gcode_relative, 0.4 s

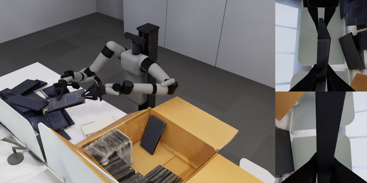R 693 22 289, 68 67 -28, 36 1 93, 16. L 601 136 325, 71 -64 -29, -38 1 -93, 15. Base. Camera 1356 1270 1263, -60 -57 -56, -69 73 0

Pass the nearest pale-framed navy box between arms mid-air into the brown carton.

T1 G91 G1 X-10.0 Y2.6 Z9.2 A0.1 B-0.5 C0.7 S60.3
T2 G91 G1 X0.0 Y0.8 Z-0.1 A0.1 B0.1 C0.1 S9.5
